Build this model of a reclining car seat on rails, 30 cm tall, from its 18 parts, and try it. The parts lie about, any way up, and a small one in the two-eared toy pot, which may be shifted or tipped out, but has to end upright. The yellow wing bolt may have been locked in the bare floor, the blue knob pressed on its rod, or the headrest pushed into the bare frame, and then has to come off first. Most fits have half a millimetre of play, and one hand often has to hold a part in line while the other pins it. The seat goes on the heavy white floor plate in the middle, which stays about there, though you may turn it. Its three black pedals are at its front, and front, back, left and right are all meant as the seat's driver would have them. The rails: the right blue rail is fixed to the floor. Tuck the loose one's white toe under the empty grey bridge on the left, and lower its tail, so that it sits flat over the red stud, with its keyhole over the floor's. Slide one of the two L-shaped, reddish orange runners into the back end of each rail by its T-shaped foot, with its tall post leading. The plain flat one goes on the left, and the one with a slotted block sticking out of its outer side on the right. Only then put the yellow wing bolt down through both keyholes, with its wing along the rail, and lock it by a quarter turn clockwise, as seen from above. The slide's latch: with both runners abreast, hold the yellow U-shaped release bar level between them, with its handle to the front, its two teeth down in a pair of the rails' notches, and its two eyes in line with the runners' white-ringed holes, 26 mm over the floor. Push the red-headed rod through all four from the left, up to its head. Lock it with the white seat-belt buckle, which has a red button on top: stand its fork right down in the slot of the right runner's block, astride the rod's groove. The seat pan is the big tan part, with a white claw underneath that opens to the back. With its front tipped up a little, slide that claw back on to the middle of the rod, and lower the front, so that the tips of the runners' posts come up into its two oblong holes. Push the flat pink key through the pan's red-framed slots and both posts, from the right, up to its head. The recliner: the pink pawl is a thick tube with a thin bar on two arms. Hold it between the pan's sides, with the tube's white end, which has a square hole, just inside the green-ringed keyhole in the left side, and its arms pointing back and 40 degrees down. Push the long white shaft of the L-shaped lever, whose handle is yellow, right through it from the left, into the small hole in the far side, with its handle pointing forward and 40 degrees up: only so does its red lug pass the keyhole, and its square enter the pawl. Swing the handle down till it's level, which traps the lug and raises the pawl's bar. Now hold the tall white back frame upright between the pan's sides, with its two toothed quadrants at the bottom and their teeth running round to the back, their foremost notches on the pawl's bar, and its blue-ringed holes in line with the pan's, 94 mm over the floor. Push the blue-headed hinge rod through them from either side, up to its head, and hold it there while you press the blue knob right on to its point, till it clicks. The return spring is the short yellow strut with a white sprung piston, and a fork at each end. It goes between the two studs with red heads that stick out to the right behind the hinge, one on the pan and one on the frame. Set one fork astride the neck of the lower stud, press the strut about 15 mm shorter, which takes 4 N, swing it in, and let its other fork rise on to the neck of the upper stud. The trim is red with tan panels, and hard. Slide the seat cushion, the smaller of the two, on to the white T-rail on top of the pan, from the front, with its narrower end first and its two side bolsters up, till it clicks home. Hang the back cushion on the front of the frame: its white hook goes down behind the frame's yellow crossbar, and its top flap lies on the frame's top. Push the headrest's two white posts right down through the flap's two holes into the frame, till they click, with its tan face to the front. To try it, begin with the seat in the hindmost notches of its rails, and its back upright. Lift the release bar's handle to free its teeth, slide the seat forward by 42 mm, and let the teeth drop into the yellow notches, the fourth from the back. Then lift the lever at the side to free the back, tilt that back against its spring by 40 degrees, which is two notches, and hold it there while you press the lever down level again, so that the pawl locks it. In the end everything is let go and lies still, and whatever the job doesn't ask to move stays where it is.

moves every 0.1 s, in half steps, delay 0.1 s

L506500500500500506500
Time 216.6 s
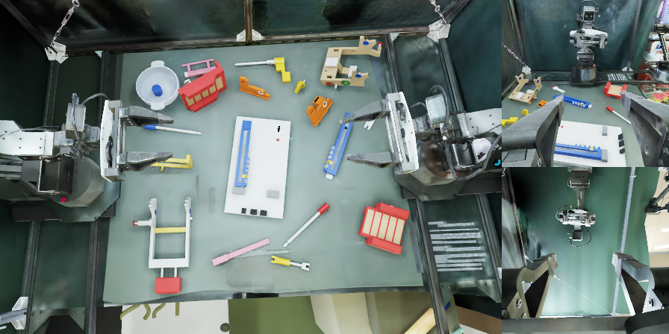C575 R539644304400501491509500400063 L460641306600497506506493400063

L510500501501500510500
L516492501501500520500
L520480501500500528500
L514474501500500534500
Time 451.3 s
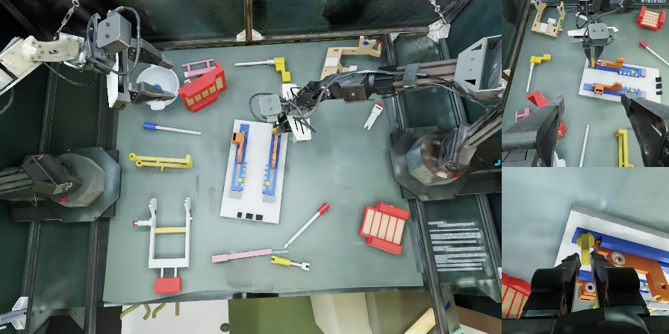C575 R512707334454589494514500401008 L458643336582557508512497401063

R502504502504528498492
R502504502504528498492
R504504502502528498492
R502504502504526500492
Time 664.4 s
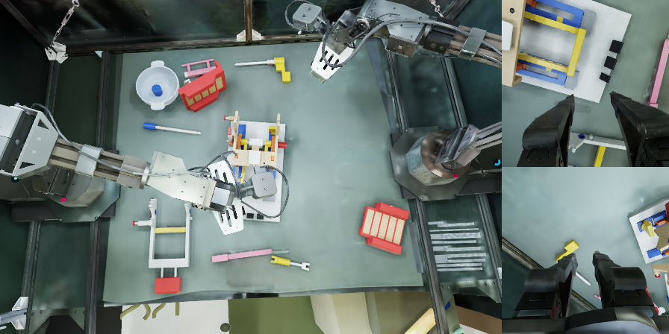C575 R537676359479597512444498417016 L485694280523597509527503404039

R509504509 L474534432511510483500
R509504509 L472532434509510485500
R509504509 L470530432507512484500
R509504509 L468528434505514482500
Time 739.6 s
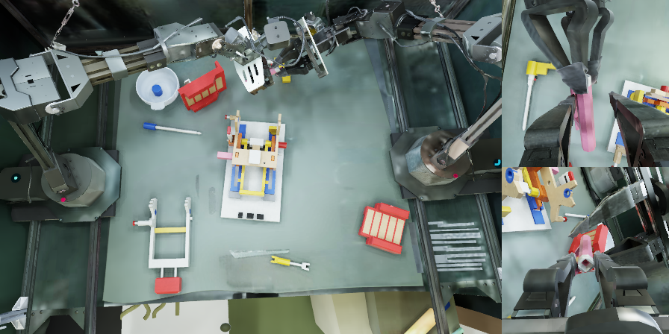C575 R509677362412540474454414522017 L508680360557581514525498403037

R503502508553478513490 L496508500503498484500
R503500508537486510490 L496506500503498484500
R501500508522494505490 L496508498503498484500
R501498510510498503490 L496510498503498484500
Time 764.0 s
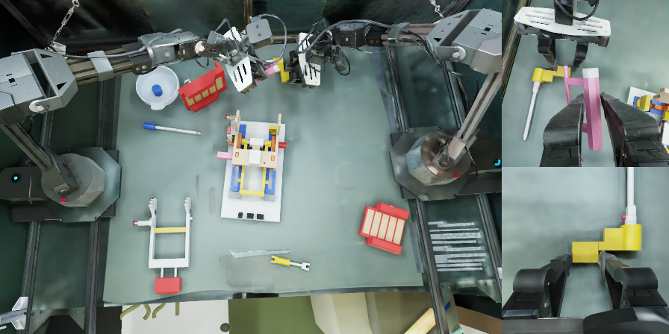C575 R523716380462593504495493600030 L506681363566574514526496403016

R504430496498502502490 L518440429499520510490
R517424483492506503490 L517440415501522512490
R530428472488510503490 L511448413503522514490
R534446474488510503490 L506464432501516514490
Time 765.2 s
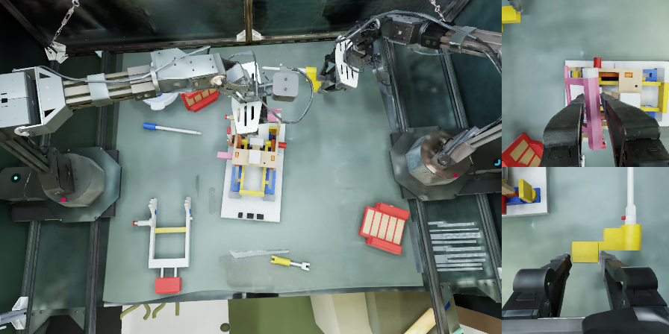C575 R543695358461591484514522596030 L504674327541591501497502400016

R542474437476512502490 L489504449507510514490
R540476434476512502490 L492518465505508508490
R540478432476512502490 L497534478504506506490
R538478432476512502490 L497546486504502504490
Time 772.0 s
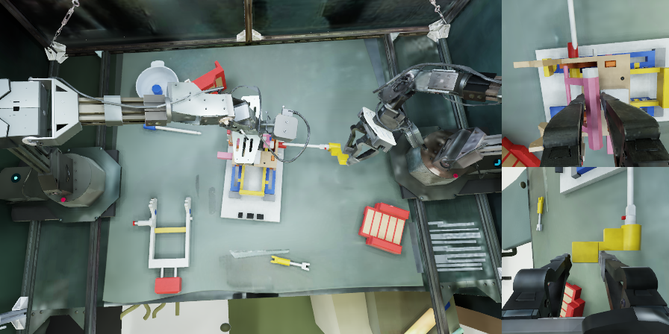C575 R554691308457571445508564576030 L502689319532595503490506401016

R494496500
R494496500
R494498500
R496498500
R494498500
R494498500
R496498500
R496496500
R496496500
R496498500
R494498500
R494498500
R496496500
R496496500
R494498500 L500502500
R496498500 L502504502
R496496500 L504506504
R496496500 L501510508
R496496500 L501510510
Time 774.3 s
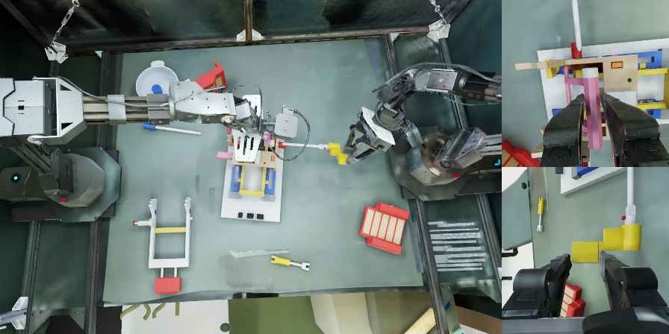C575 R554691308457571444508564576030 L502691321533595503489506401016

R494498500 L501510514
R496496500 L499512512
R496496500 L499514510
R496498500 L500516508
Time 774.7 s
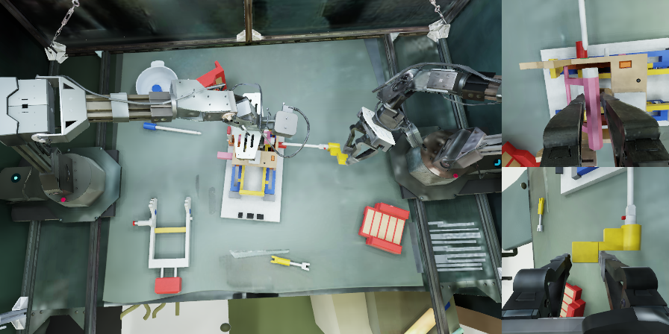C575 R554691308457571444508564576030 L502693323533595503489506401016

R496498500 L500518508
R496498500 L500518506
R496498500 L500514504
R496498500 L498514502
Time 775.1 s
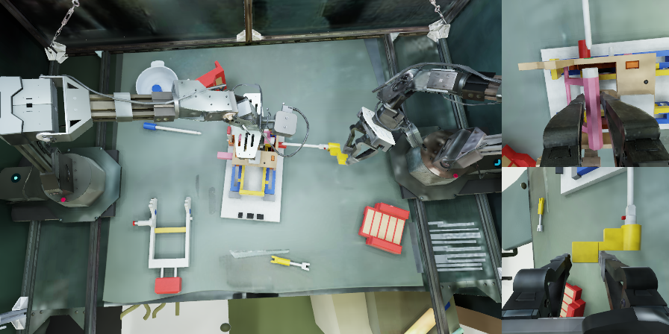C575 R554691308457571444508564576030 L502696324533595503489506401016

R496498500 L498514500
R496498500 L498514500
L498514500
L498508500
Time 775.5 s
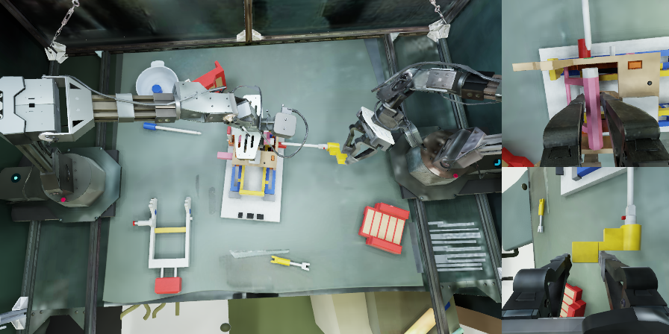C575 R553691308457571444508565576030 L502698324533595503489506401016

L500504502
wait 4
R498498502
R496498502
R494498502
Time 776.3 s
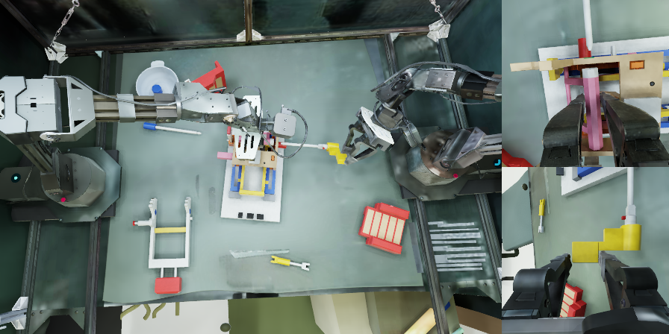C575 R553691308457571444508565576030 L502698324533595502490506401016

R494500502
R490500503
R488498503
R486500503
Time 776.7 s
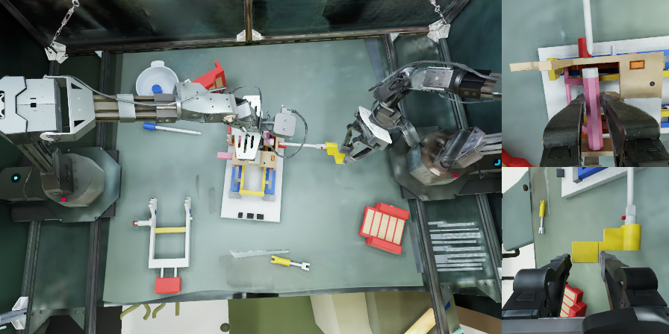C575 R551691308457571444508565576030 L502698324533595502490506401016

R486500503
R488500503
R490500503
R494502502
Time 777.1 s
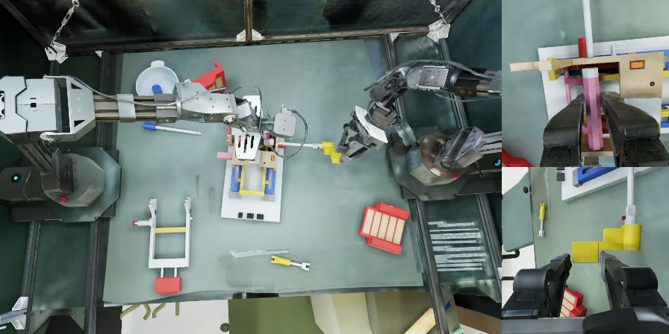C575 R549691308457571444508565576030 L502698324533595502490506401016

R496500502
hold
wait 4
R496498500502500500490 L500500500500500498490
R492498501 L500502500498498496490
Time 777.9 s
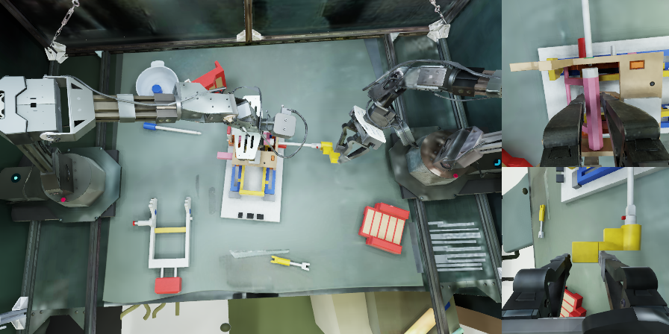C575 R549691309457571444508565576030 L502699324532595502490506401016

R488500501
R486500501 L500496502
R486500501 L502492502
R486500503502500500490 L502490502
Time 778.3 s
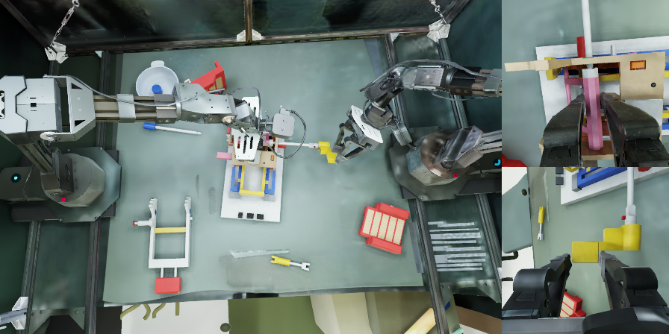C575 R547691309458571444508564576030 L502700324533594502491505401016

R484498503 L502492502
R482498505 L502492502
R478496505 L502492502
R476498502 L502492502
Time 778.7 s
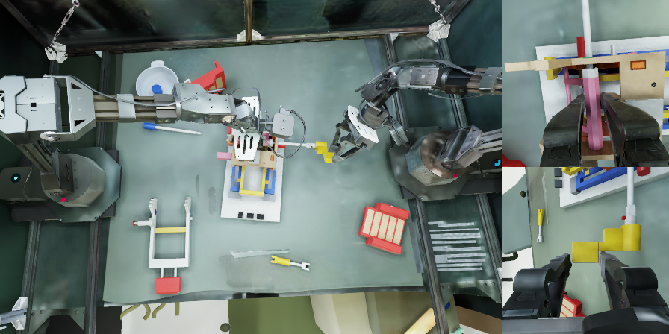C575 R544691309458572445509564576030 L502700324533594502491505401016

R482496503 L502492500
R482496503 L502490500
R482498503 L502490500
R482496501 L502494500
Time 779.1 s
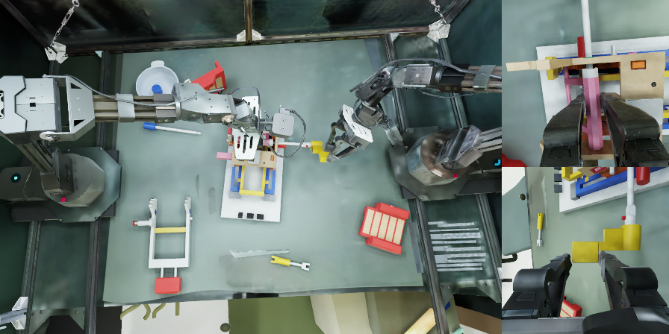C575 R541691309458572445509564576030 L502700324533594502491505401016

R482496503 L502494500
R482498501 L502494500
R486498501 L502494500
R492496500 L502494500
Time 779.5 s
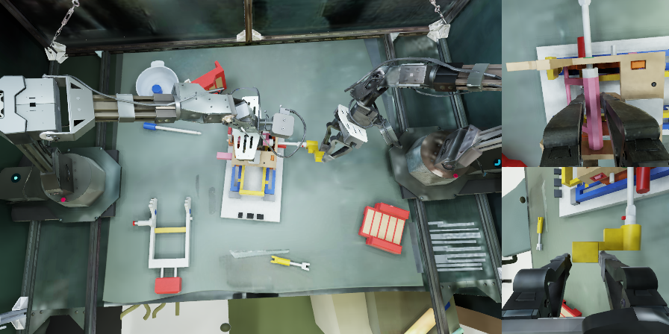C575 R539691309458572445509564576030 L502700324533594502491505401016

R496496500 L502492500
R496496502 L502494500
L502494500
L500494500
R498496500 L502496500
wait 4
L502496500
L502496500
hold
hold
R494498502
R488498501
R482500501
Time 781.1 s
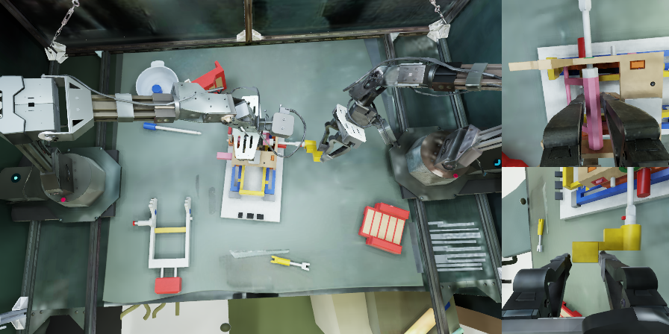C575 R538690310457572445508564577030 L502699324534594502491505401016

R478502503
R476502502
R476502502
R476502502
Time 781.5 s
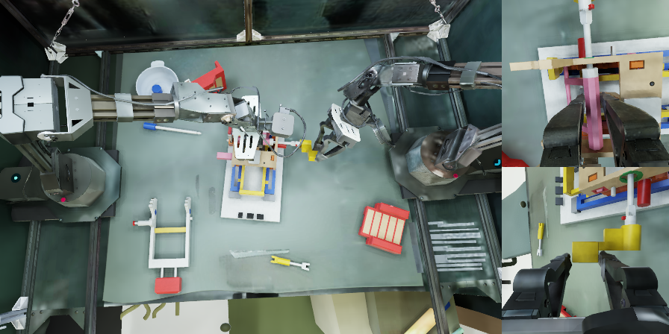C575 R534690310457572445508564577030 L502699324534594502491505401016

R478502503
R484502501
R486502501
R484502503
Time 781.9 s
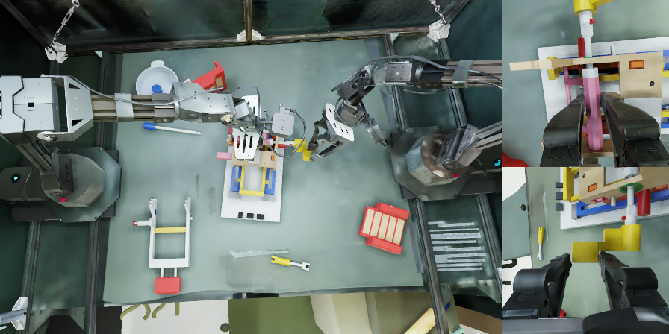C575 R531691310457572445508564577030 L502699324534594502491505401016

R484500503
R482500503
R482502503
R488502501
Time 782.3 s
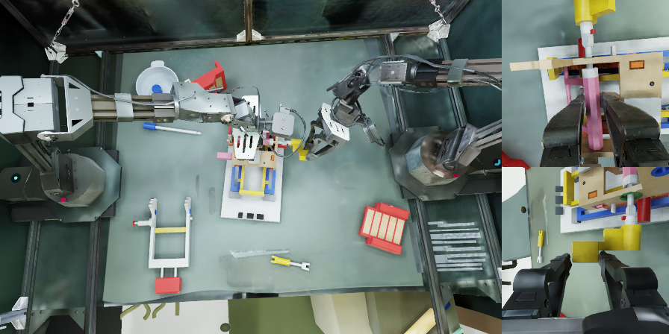C575 R529690310457572445508564577030 L502699324534594502491505401016

R494502502
hold
hold
R496502502
hold
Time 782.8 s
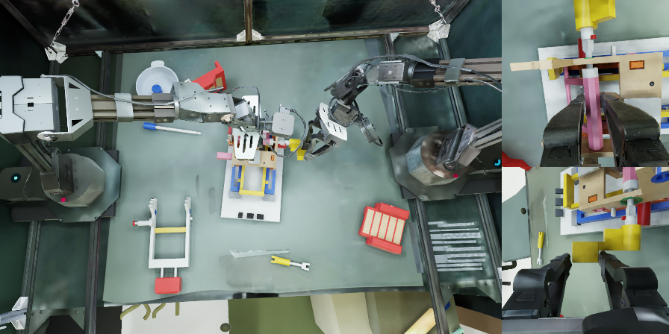C575 R528690310457572445508564577030 L502699324534594502491505401016

hold
hold
R502504500
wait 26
R500500500
R496500500500502502490
R494500500
R492500500
R490500499
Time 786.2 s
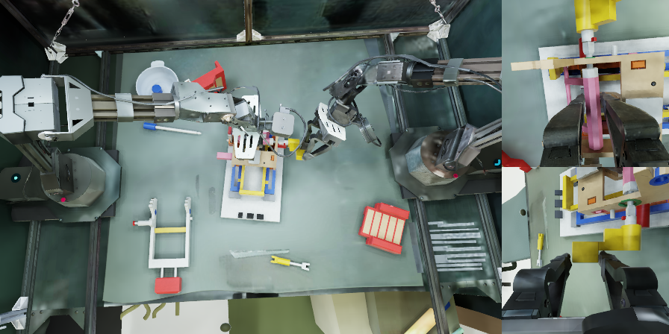C575 R527691311457572445508564577030 L502699324534594502491506401016

R488500499
R486500501
R484498501
R484498499
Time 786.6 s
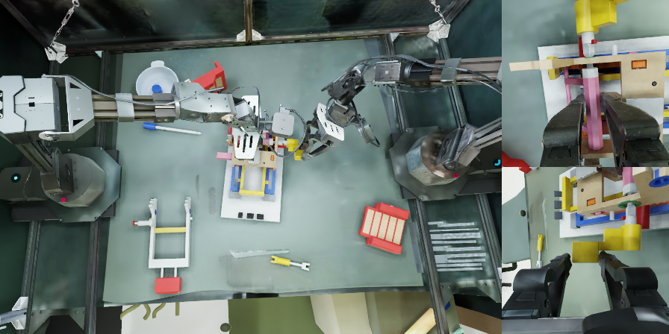C575 R526691311457572445508564577030 L502699324534594502490506401016

R486496501
R484498499
R482496499
R482496501
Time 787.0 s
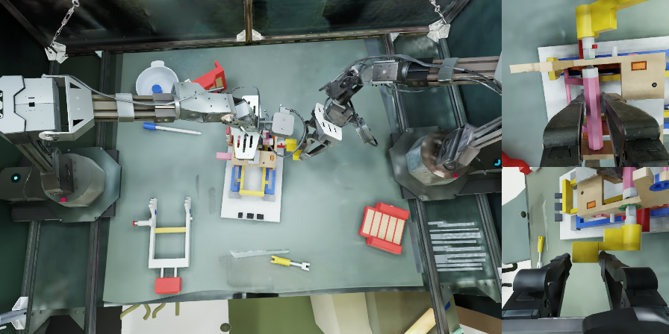C575 R525691311457571445509564576030 L502699324534594502490506401016

R482496501
R482498501
R484496501
R484496503
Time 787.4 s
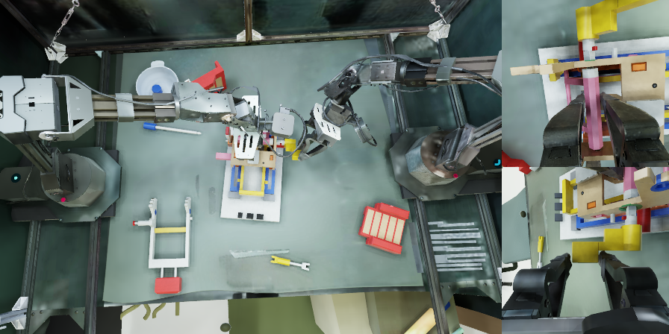C575 R525691311458572444508564576030 L502699324534594502490506401016

R484498501
R484498501
R486498501
R486498501
R486498501
R486498501
R486498501
R486496501
R488498501
R486498501
R486498501
R488498501
R486498501
R490498501
R494498502
R498498502
R500498500500500502490
R504498500
R508498500500500500490
R506498498
R506498500
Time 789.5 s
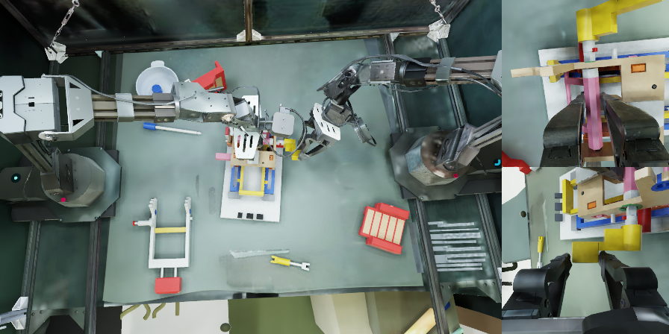C575 R525691311458572444508564576030 L502699324534594502491505401016

R504498500
R506500500
R504498500
R506498498
R504498500
R504498500
R504498500
R504498500
R504498500
R504498500
R504498500
R504498500
R504498500
R504498500
R504496500
R504496500
R502494500
R502496500
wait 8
R498500502
R496500500
R494500500
R494500500
R492498501
R490500501
R488498499
R486498501
R486498501
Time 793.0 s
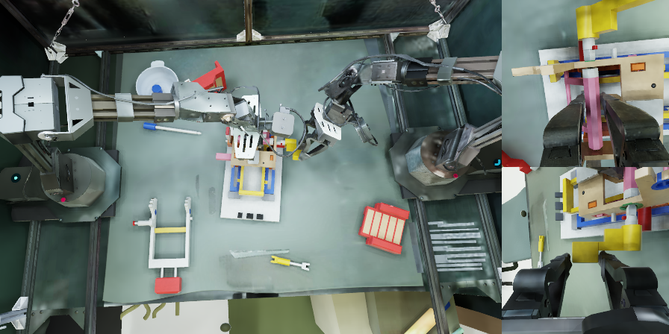C575 R525691311458572444509564576030 L502699324534594502490506401016

R488498501
R488500501
R488498501
R488498501
R488500501
R488498501
R488498501
R488500501
R488498501
R488498501
R490500501
R488500501
R488498501
R488498501
R490500501
R488500501
R488500501
R488500499
R488502499
R488500499
R490502499
R490502499
R488500499
R490502499
R488500499
R488500499
R488500499
R488500499
R488502501
R488500499
R488502501
R490500499
R490500499
R490502499
R488502501
R490500499
R488502501 L500500498
R488502501 L496504498
R490500499 L496502498
R490502499 L496504496
R488500501 L496504498
R488502501 L496504498
R490500499 L496504498
R490500499 L496504498
R488500501 L496502498
R488502501 L496502498
R490500499 L496504498
R490500499 L494504498
R490500499 L496504498
R490500499 L496502496
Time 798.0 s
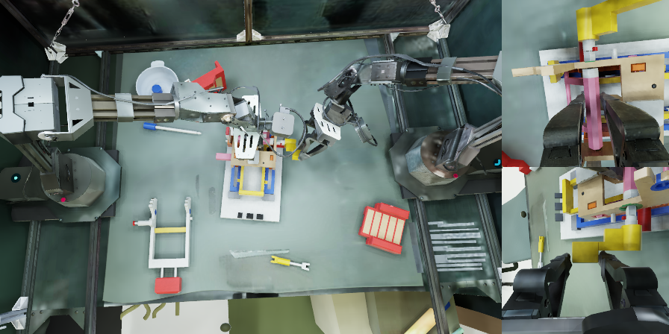C575 R525691311458572445509564576030 L502699324535594502490506401016

R488500499 L496502498
R490500499 L496502498
R490500499 L496500498
R492500500 L496502498
R492498500 L496502498
R492498500 L496502498
R492500500 L496500498
R492500500
R492498500
R492498501 L498500496
R492498500
R490498499
R488498499
R488498499
R486498499
R486498499
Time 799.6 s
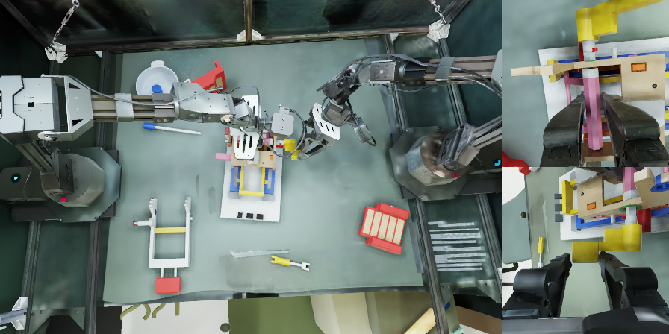C575 R525691311458572444509564576030 L502699324534594502490506401016

R488498499
R488498499
R488498499
R488498497
R488500499
R488500499
R488500499
R488498499
R488500499
R488498499
R488498499
R488498499
R488500499
R488498499
R490498497
R490498499
R490498499
R490500497
R490500499
R490500499
R490500499
R490500499
R490500499
R490500499
R490500497
R490498499
R490500499
R490498499
R490498499
R490498499
R490500499
R490498497
R490498499 L498500500
R492498500 L496498500
R490496501 L494500500
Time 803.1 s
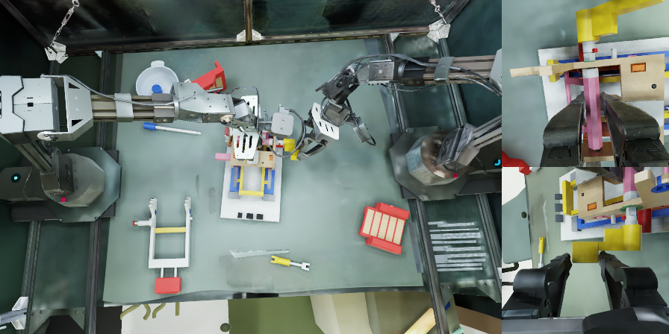C575 R524691310458572444509564576030 L502699324534594502490506401016

R492496503 L494500500
R494496504 L496498504
R494496504
R494496504 L496498504
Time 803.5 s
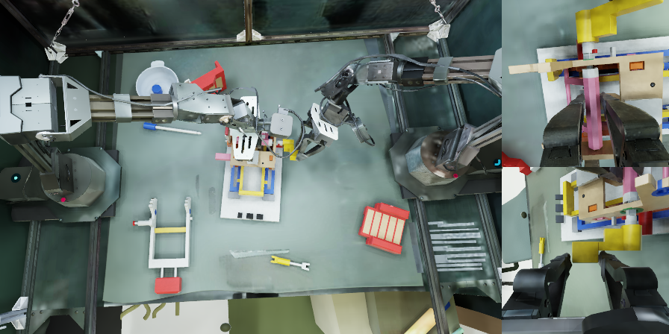C575 R523691310458572444509564576030 L501699324534594502490505401016

R494496504 L496498504
R494496504 L496498502
R494498504 L496498502
R494496504 L498500504
R496498504 L498500504
R494498504
R494498504
R496498504
R494498504
R496496504
R494496504
R494498504
R492496503
R492496503
R490498503
R488496503
R488496505
R488498503
R490498503
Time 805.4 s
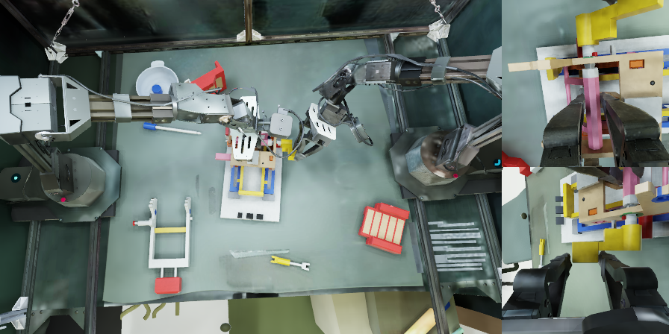C575 R522691310458572444509564576030 L501699324534594502490506401016

R492496503
R494498504
R494498504
R494498504
R494496504
R494496504
R494496504
R492496503
R492496503
R494498502
R494498502
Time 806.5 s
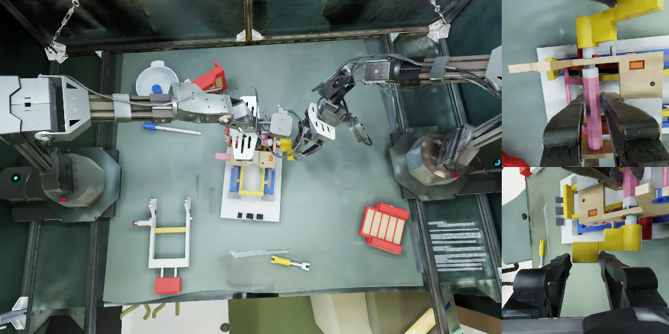C575 R522691311458572444509564576030 L501699324534594502491506401016

R494498504
R494498504
R496498504
R496498502
R496498502
R496498502
R496498502
R496498502
R496498502
hold
R496496502
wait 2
R498498502
R494498502 L498500498
R492498503 L496500498
R490498501
R490498503
R490498501
R488498503
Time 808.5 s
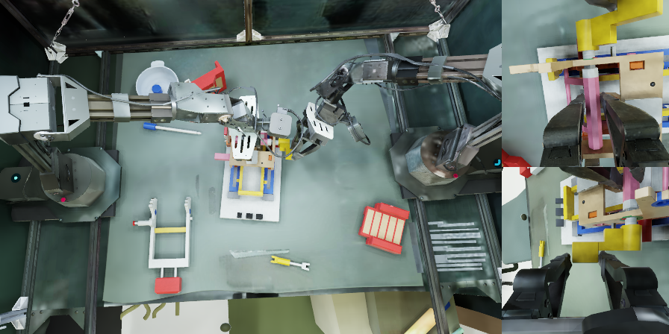C575 R521690311458572444508564576030 L501699324534594502491506401016

R490500501
R490498501
R494498500
hold
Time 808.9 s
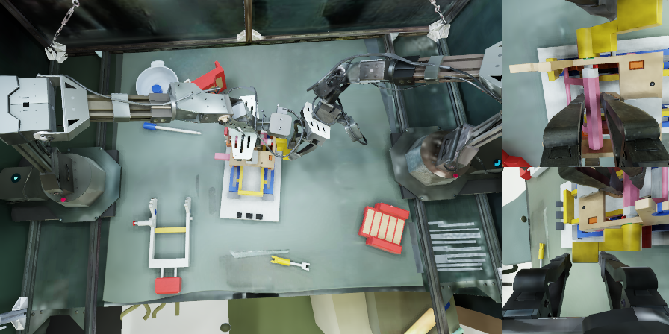C575 R519691311458572444508564576030 L501699324534594502491506401016

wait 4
L500502500500498500514
L500502502500498500508
L500502500500498500505
hold
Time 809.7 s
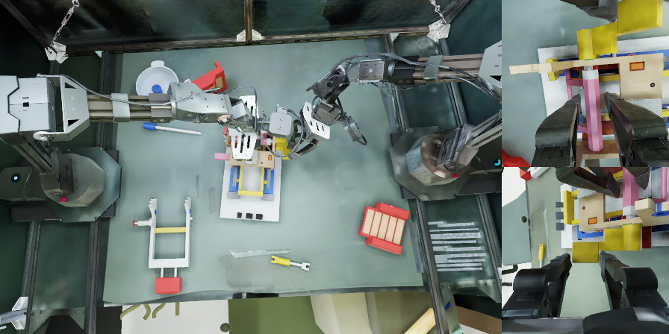C575 R519690311458572444508564576030 L501699324535594502491506401024

hold
hold
hold
hold
L498496500
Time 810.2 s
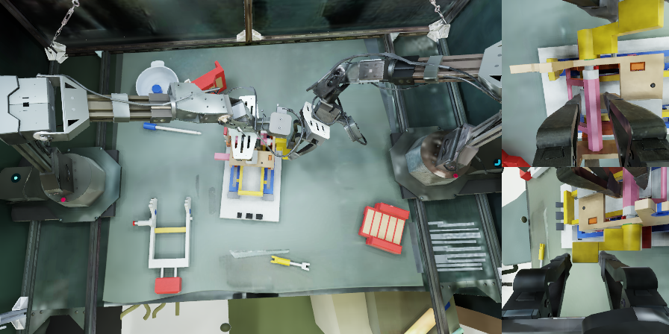C575 R519690311458572444508564576030 L501699324534594502492506401024

L496492498
L494486500
L494482498
L494470500
L492464500
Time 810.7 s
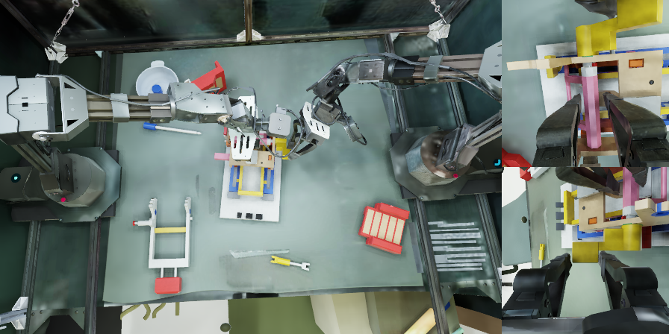C575 R519690311458572444508564576030 L499698324533594502491505401024

R500500500504500500490 L490458499
R500502496508500499490 L490454499
R500504496512500499490 L490458501
R502506496516498499490 L490462501
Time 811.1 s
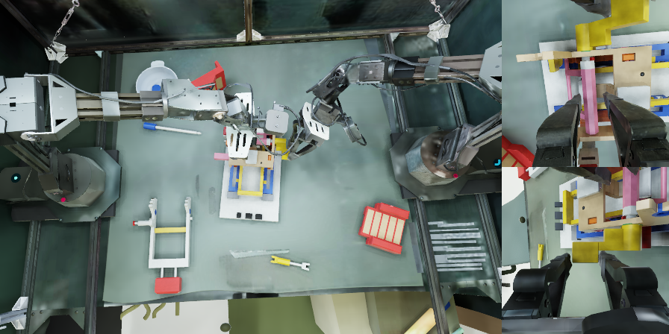C575 R519691311458574447509562578030 L497693323533594502491505401024

R504506496518498499490 L496472502
R504508496518498499490 L500478502
R504510496520498499490 L502482504
R506510494522498497490 L502484504
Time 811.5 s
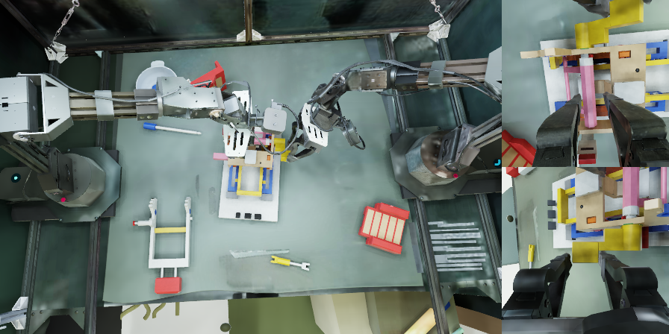C575 R518692310459579454509554584030 L497691323533595502491505401024

R508510495524498498514 L502484502
R510512495524498498500 L504484502
R510512497524498498496 L504482504
R512516499526496498489 L502486504
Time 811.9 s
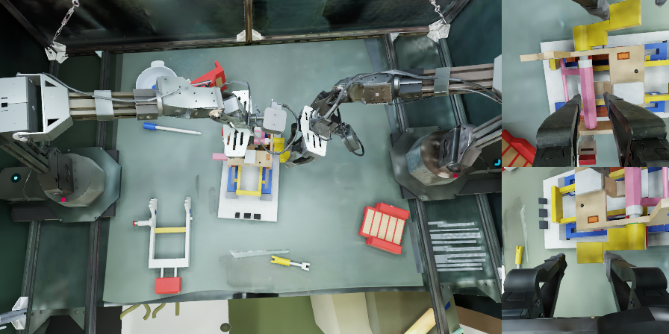C575 R518693310460585465511542590036 L497691323533594502491505401024

R512516497528494498494 L504484502
R512516493526494498500 L502486504
R512516495526494498500 L502486502
R512516495526494498500 L504484504
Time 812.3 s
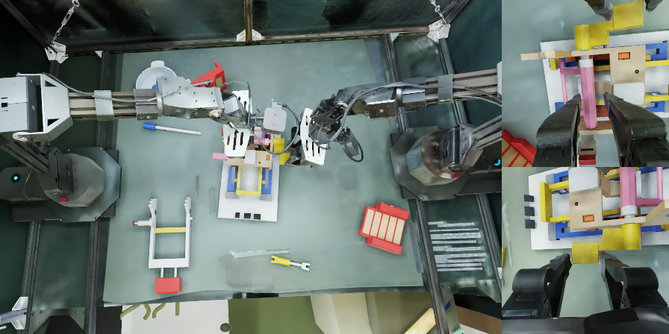C575 R518695309461589477512530595030 L497691323533594502491505401024

R512518495518492497500 L504484502
R512518495512492499500 L502486504
R512520497508494499500 L504484504
R512520497506494498500 L504484504
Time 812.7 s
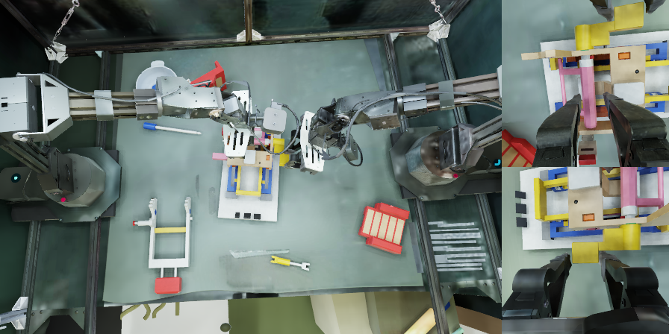C575 R518696309461590483512523597030 L497691323533594502491505401024

R512522499504494498500 L504484502
R510522499504494498500 L502486502
R512520497504494496500 L504484502
R512518499504494496500 L502488502
